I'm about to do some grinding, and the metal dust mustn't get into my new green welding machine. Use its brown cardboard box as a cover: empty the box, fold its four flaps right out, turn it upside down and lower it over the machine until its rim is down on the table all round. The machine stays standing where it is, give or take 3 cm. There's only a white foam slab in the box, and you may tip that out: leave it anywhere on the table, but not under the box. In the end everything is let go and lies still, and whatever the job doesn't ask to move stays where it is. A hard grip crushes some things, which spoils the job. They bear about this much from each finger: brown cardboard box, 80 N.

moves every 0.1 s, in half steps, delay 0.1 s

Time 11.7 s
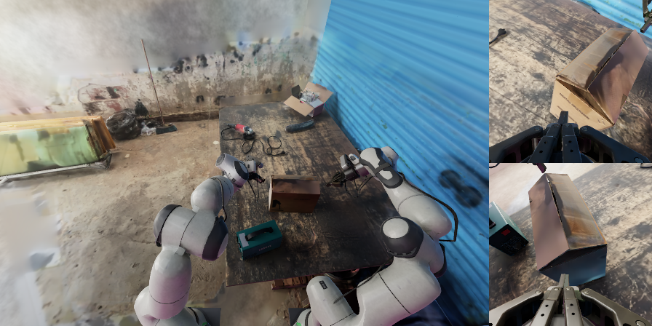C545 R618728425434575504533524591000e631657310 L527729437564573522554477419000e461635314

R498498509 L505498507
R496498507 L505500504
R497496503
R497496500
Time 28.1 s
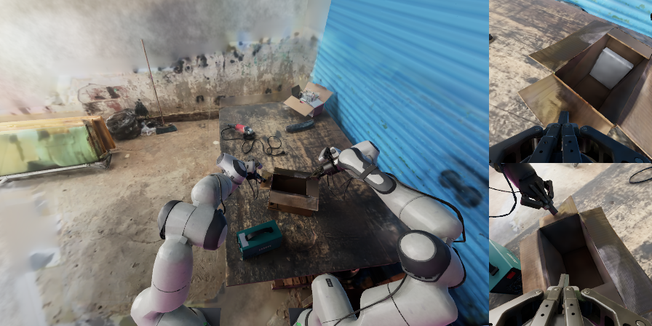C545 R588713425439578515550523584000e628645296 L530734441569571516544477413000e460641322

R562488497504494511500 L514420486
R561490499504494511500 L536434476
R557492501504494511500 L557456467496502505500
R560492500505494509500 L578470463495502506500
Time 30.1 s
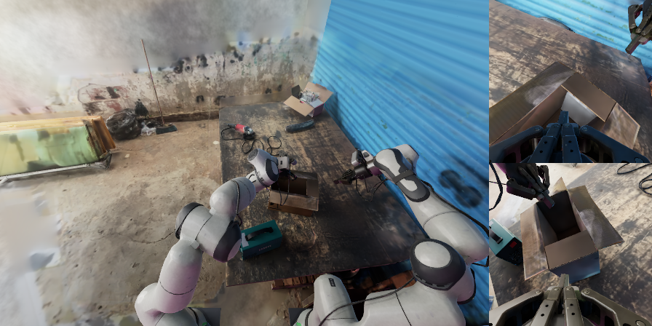C545 R623711417437577515549524584000e637651291 L573718431571569516543476413000e472644318

R515502510504494508500 L521502500502500507500
R514502512505494507500 L521502500502500507500
R514500512505494507500 L521502500499498507500
R511500512504494508500 L518502500499498507500
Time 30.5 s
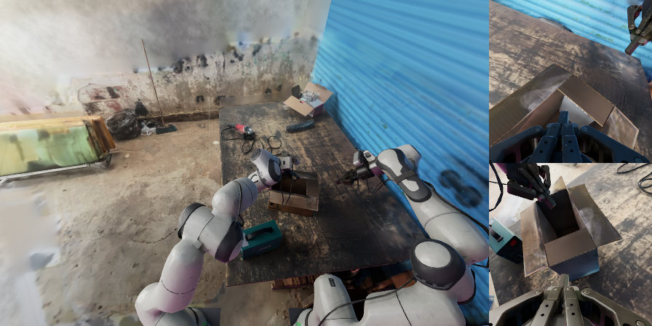C545 R625711416438577515549524584000e637652291 L576717431571569516542476413000e473645319

R508500512504494508500 L512502502500498506500
R507502514504496508500 L506504502502500507500
R504502514504496508500 L502504501502500507500
R504502514504496508500 L502504501502500507500
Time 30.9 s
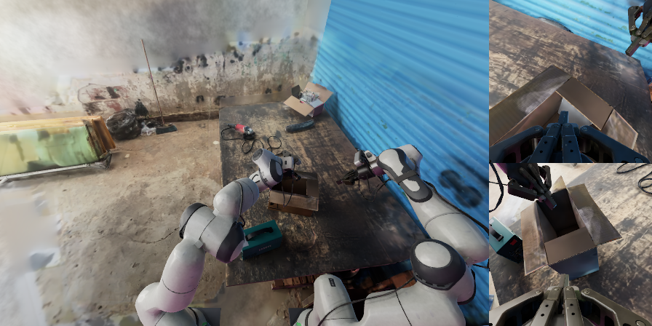C545 R625711416437577515549524584000e637652291 L578717431571569516543476413000e474646319

R504502514504494508500 L502504501502500507500
R504502514505496507500
R503502513505496507500
R501502508
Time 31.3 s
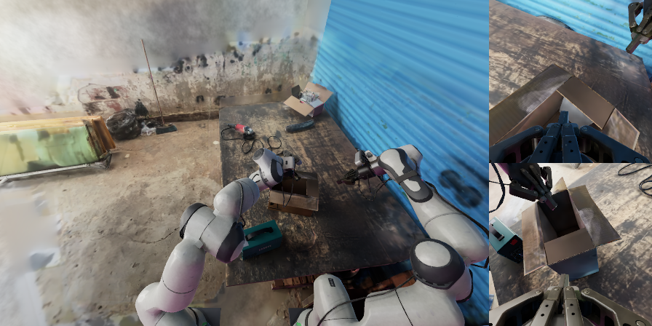C545 R626711417436575514547524585000e638654292 L578718431569570516543477413000e474646319

hold
R498496499
R497492497
R497492497
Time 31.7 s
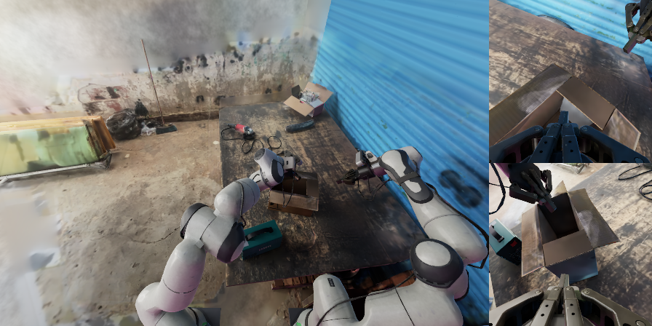C545 R626712418433573515546524586000e640657293 L578718431569571517544478413000e475646319

R498494496
R500498494
R502502494
R502502494
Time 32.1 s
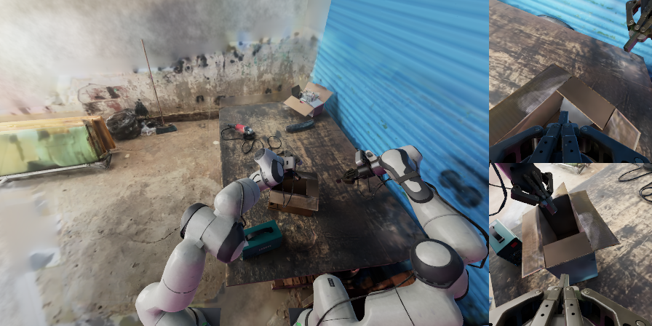C545 R626711419434573515545523586000e639657293 L578718431569571517544478413000e475646319

R502502494
R502502494
R502502494
R501502496
R501504496
R498504496
R497506497
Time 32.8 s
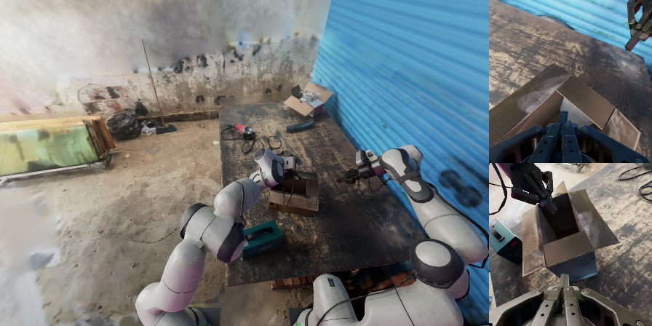C545 R626711418434574515546523586000e639656293 L578718431569571517544478413000e475646319

R497504497
R497502500
hold
hold
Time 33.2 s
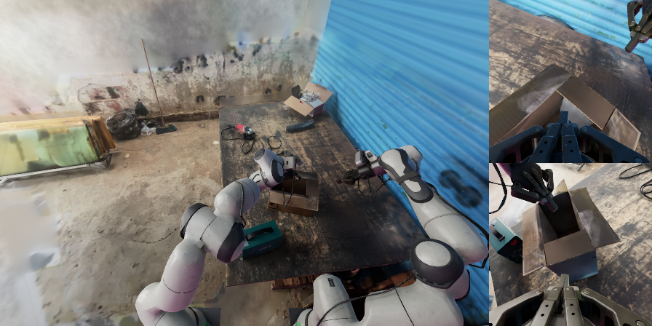C545 R626711418435574514545524586000e639656293 L578718431569571517544478413000e475647319

hold
L508526499
L517554499500498500500
L526580501500496500500
L533598499
L538604498500496497500
L540600499500496497500
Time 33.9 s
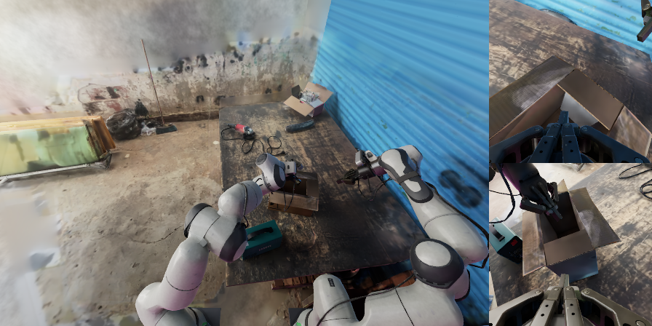C545 R626711418435574514546524586000e639656293 L580728431567572517546478414000e477650321

L547568500
L555536499502500494500
L564512499502500494500
L568500494502500494500
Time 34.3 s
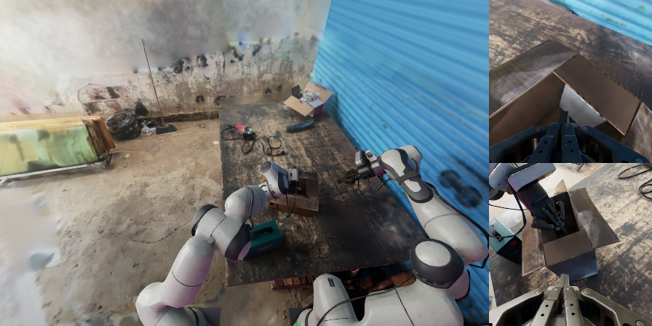C545 R626711418435574515546523586000e639656293 L585740430566573518547478414000e480656323

L554488495502498494500
L537482500
L520476504
L510472503
